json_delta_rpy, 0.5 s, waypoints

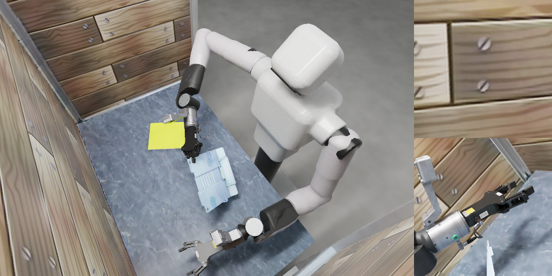R 389 -53 256, 42 88 -20, 65 -45 -62, 2. L 570 218 136, 95 -14 -27, -14 -99 2, 70. Camera 570 357 1075, -29 -48 -83, -86 51 0

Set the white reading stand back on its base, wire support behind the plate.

{"right": {"position": {"x": -47.5, "y": -26.9, "z": -55.4}, "rotation": {"roll": 20.1, "pitch": -8.9, "yaw": 6.0}, "grip": 0.00}}
